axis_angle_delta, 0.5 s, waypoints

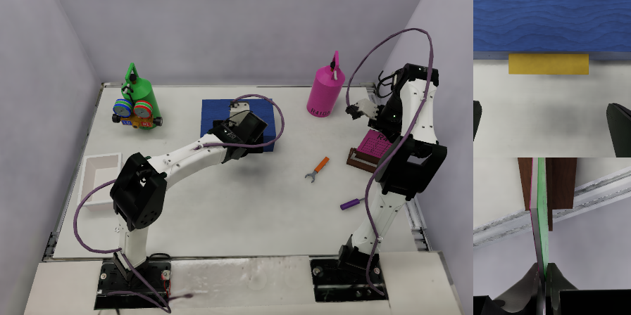R 358 -474 173, 0 -5 -100, 91 -41 2, 3. L 379 1 127, 74 0 -67, 0 -100 0, 92. Camera -173 20 939, 52 -1 -85, -2 -100 0

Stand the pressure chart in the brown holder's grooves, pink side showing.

right position: 0.1 0.0 -1.3; rotation: 0.34 0.90 -0.27 1.9; gripper: 0.0
left position: 0.0 0.0 0.0; gripper: 9.2
